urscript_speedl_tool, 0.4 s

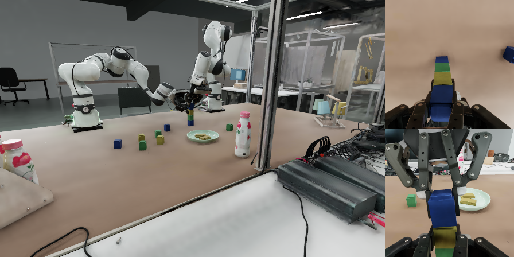R -18 291 1337, 51 30 -81, -84 0 -54, 32. L -13 249 1331, -25 94 22, -83 -9 -56, 32. Camera 386, 0 29 96, 100 0 0

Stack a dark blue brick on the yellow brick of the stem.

speedl(in_tool([0.000, 0.000, 0.000, 0.00, 0.00, 0.00]), a=5) # right
rq_move(255) # right
speedl(in_tool([0.000, -0.002, -0.003, 0.14, 0.15, -0.03]), a=5) # left
rq_move(254) # left
